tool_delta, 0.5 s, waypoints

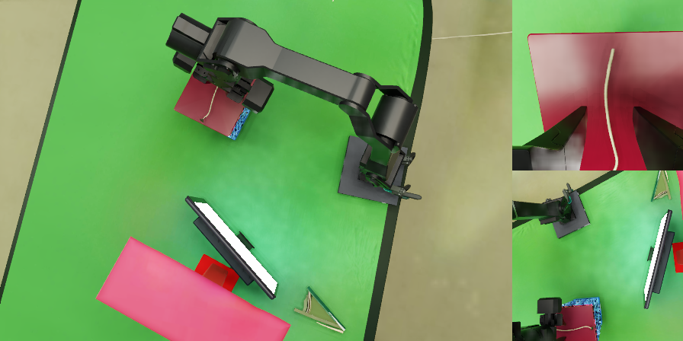R -73 827 249, -19 98 7, 86 20 -47, 31. Camera 1005, 0 100 9, 100 0 0

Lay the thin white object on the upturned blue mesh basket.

R501534434501500501499
